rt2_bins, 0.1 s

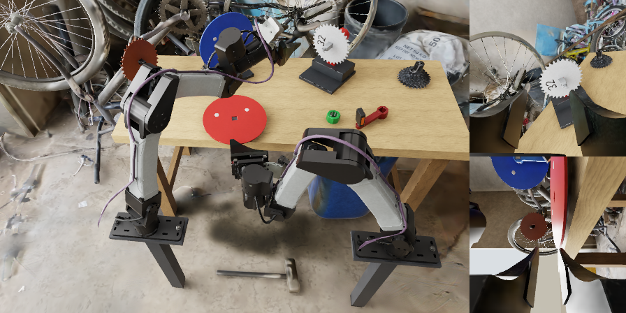R 220 105 578, 98 20 1, 0 3 -100, 27. L 465 -36 780, 54 -80 26, -69 -60 -40, 59. Camera -410 -17 1332, 61 12 -78, 12 -99 -6

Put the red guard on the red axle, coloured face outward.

0 128 128 127 128 128 128 179 128 128 128 128 128 128 79
